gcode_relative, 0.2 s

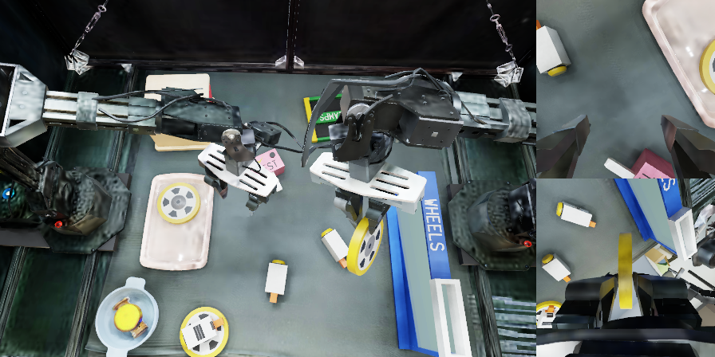R -73 -113 270, -40 -26 -88, -44 -78 44, 13. L -2 100 132, -23 -1 -97, 50 86 -12, 61. Camera -201 28 784, 36 2 -93, 4 -100 -1

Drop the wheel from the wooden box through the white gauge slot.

T1 G91 G1 X-13.5 Y-15.8 Z2.8 A1.4 B-3.7 C3.7 S0.0
T2 G91 G1 X-22.2 Y-17.8 Z-7.0 A2.1 B1.6 C4.4 S60.5
